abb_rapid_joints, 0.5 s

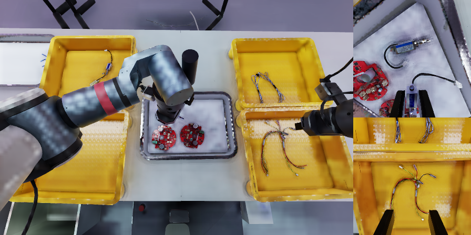R joints -7 -36 -22 -125 -42 108 -83, 244 -375 150, 10 1 -99, 3 -100 -1, 45. L joints -61 25 -54 -85 45 87 -35, 314 24 55, -2 -4 -100, 87 -50 0, 15. Camera 130 17 611, 29 -1 -96, 1 -100 1
T_ROB_R: MoveAbsJ [-7.4,-35.9,-21.6,-124.8,-42.5,107.9,-83.4], vmax, fine, tool0;
T_ROB_R: g_MoveTo 45.4;
T_ROB_L: MoveAbsJ [-61.3,24.6,-53.9,-85.1,45.3,87.2,-34.6], vmax, fine, tool0;
T_ROB_L: g_MoveTo 15.1;

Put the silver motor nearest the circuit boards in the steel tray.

T_ROB_L: MoveAbsJ [-60.8,21.2,-56.1,-77.0,43.3,81.9,-32.0], vmax, fine, tool0;
T_ROB_L: g_MoveTo 0.0;
